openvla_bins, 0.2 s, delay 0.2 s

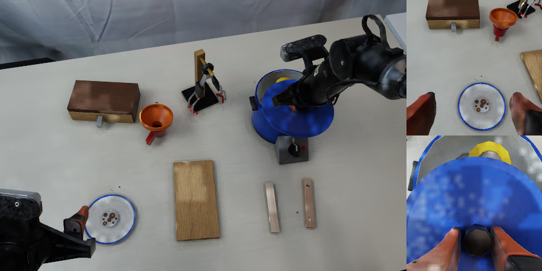R 200 -70 748, -12 22 97, 94 -28 18, 23. L -223 119 564, 10 -32 94, 99 11 -7, 65. Camera 743, 0 -52 -86

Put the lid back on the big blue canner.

128 128 128 128 128 128 23 128 128 128 128 128 128 168
